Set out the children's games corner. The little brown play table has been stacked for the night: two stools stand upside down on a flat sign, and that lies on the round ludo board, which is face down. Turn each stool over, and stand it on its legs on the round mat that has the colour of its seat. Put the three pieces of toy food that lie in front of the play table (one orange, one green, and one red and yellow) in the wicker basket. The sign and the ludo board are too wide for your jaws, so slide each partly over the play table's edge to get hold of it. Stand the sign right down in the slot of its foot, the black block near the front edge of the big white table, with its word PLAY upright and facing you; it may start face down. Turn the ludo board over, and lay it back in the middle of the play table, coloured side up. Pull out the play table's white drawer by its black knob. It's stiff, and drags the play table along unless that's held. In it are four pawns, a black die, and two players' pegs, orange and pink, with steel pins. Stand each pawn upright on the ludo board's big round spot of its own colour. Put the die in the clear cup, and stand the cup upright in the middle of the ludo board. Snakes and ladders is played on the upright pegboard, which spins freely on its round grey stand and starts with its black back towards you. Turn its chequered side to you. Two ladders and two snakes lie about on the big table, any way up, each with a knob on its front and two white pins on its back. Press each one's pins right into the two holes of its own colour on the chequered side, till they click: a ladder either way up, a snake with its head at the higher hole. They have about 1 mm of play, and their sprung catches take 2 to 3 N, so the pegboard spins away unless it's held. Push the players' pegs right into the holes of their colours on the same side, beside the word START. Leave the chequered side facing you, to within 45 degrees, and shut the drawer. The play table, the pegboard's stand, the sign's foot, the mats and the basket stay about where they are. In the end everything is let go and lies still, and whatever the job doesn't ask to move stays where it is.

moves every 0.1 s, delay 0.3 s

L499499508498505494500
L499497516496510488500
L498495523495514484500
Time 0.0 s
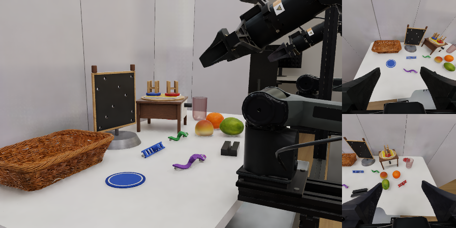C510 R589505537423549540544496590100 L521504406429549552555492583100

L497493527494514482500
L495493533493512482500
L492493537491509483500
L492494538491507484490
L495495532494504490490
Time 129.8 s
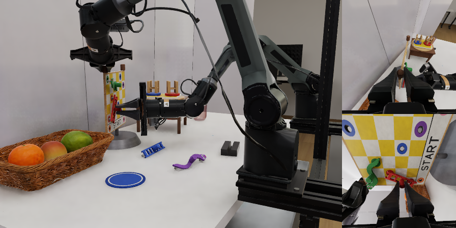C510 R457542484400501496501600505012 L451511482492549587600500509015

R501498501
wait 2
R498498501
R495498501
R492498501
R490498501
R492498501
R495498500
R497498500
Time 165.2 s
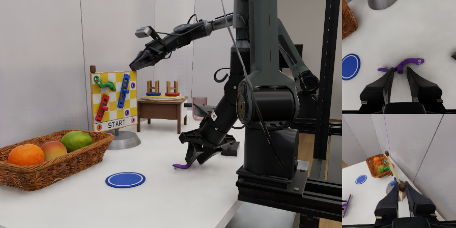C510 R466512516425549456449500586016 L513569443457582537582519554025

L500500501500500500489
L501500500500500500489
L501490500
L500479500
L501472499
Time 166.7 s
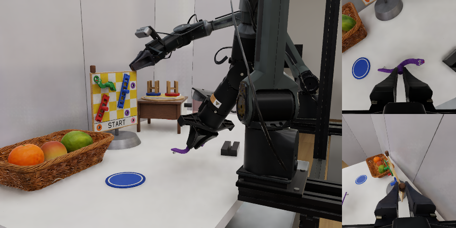C510 R466512516425549456449500586016 L512559444456581538582520554012

hold
hold
L493496511507497499490
L486492523514494497490
L481489531519492496490
L479489534521492496490
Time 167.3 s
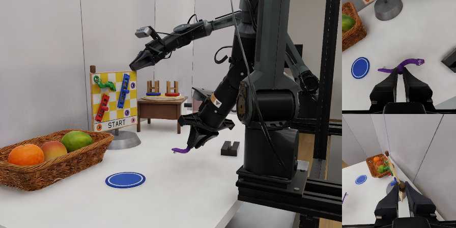C510 R466512516425549456449500586016 L512559444456581538581518555012

L479489534521492496490
L478489534522492497490
L478488535522492496490
L478488535522491496490
L479488535523491496490
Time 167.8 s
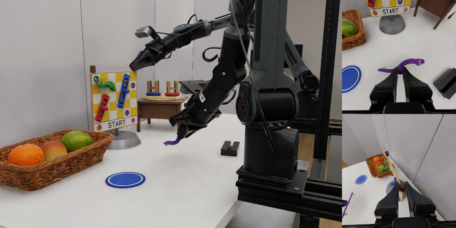C510 R466512516425549456449500586016 L505555456456572553575497566012

L479488534523492496490
L479487533523492496490
L479487534523492496490
L479487534523492496490
L479487533523492496490
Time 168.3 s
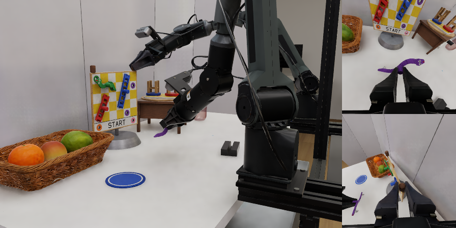C510 R466512516425549456449500586016 L497550470451557567564472571012

L479487533523492496490
L479487533523492496490
L479487533523492496490
L479487532522491496490
L479487530522491496490
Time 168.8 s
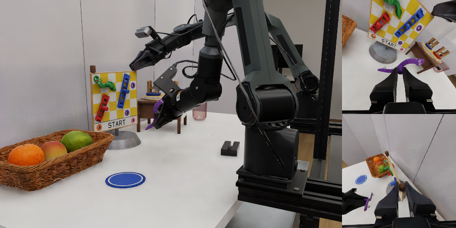C510 R466512516425549456449500586016 L489546483446540574554449567012

L479488528521491496490
L487492520515494497490
L490495517512496498490
L491496515510497498490
L490496515509497499490
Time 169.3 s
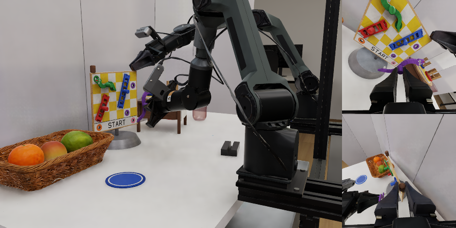C510 R466512516425549456449500586016 L479541497437519575542426554012

L493497511507498499490
L494499509505499500490
L494500507503499500490
L494500506
L493501506502499500490
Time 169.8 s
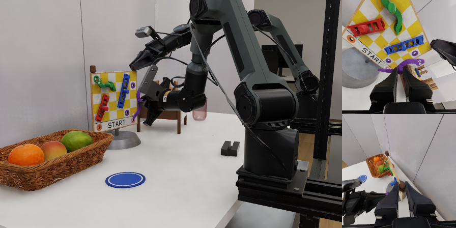C510 R466512516425549456449500586016 L475539503434512574537419546012

L493503505
L493504505501499499490
L494504503
L495505501
L497505499
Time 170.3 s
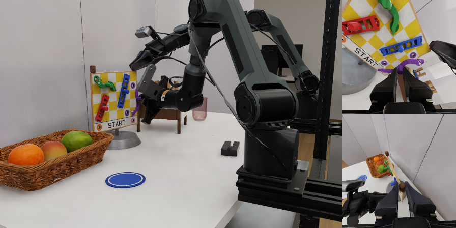C510 R466512516425549456449500586016 L473538506434510575537418544012

L498505499
L498505499
L498505499
L498504499
L499502499
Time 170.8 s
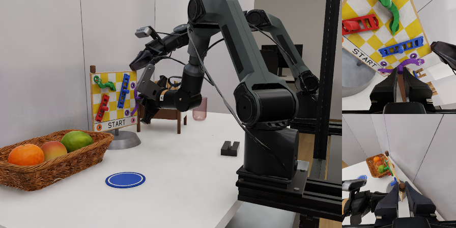C510 R466512516425549456449500586016 L472538507434510574537418543012

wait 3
L498498500501500501490
L495497500502500501490
L494497501
L495497502
L498497503
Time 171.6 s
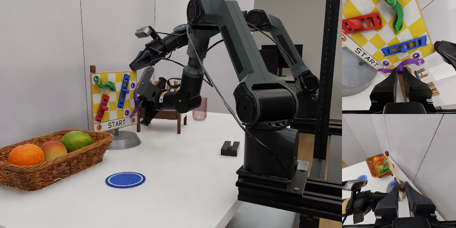C510 R466512516425549456449500586016 L471539507433510574536418544012

L501498503
L502499503
L502499503
L502499503
L502499502
